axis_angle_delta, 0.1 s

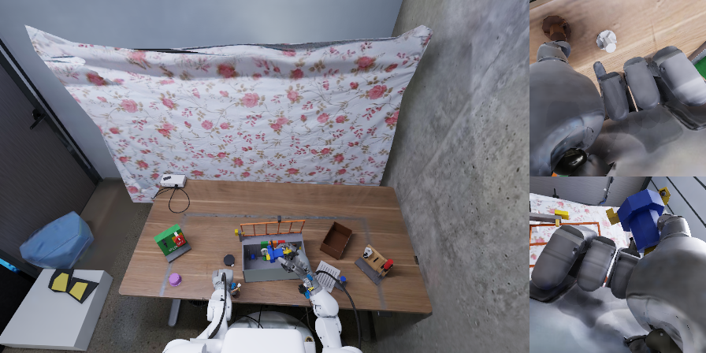R 380 -45 330, -5 88 46, -97 -16 19, 33, tips -53 -139 234, -51 -183 235, -22 -137 133, -3 -139 130, 16 -145 125. L 343 171 62, -8 15 -99, 90 44 -1, 37, tips -77 139 221, -76 185 222, -35 144 124, -15 144 123, 4 153 118. Camera -81 -19 1332, 65 3 -76, 3 -100 -2

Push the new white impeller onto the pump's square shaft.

right position: 0.0 0.0 0.0; gripper: 0.0; thumb: 0.0 0.0 0.0; index: 0.0 0.0 0.0; middle: 0.0 0.0 0.0
left position: 1.3 1.4 0.4; rotation: 0.50 -0.64 -0.58 0.8; gripper: 4.0; thumb: 0.0 0.0 0.0; index: 0.0 0.0 0.0; middle: 0.0 0.0 0.0
